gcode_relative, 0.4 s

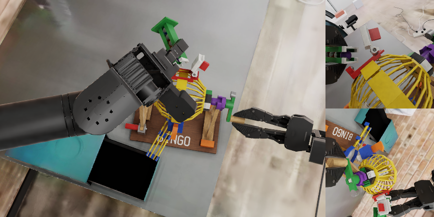R 417 -155 177, 33 90 -29, 85 -15 50, 17. L 564 8 279, 70 -31 -64, -27 71 -65, 28. Camera 154 42 1013, 33 0 -94, -1 -100 0

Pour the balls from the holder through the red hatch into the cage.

T1 G91 G1 X0.0 Y0.0 Z0.0 A0.0 B0.0 C0.0 S11.2
T2 G91 G1 X-0.5 Y0.0 Z1.5 A0.9 B-2.5 C0.2 S0.3
